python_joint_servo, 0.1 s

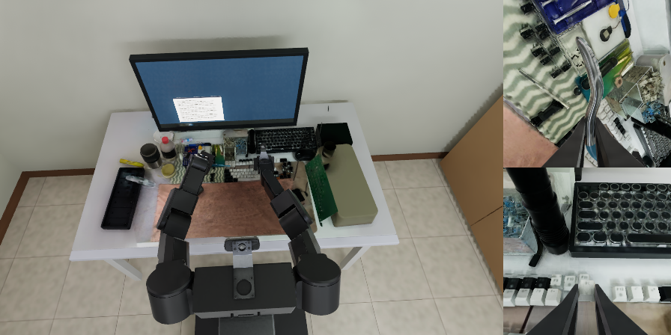R joints -50 0 37 -36 -30 -19 27, 710 -104 43, 80 2 -60, 3 -100 1, 16. L joints 54 -10 -32 57 95 67 -22, 658 166 97, 54 -14 -83, 71 -45 54, 10. Camera -165 -21 1294, 55 -2 -84, -5 -100 -1
right.servo_j([-0.875, 0.000, 0.641, -0.620, -0.532, -0.327, 0.477])
right.gripper.move(0.016)
left.servo_j([0.951, -0.179, -0.564, 0.988, 1.653, 1.172, -0.388])
left.gripper.move(0.010)

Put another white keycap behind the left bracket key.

right.servo_j([-0.743, 0.034, 0.664, -0.900, -0.483, -0.407, 0.471])
right.gripper.move(0.011)
left.gripper.move(0.000)
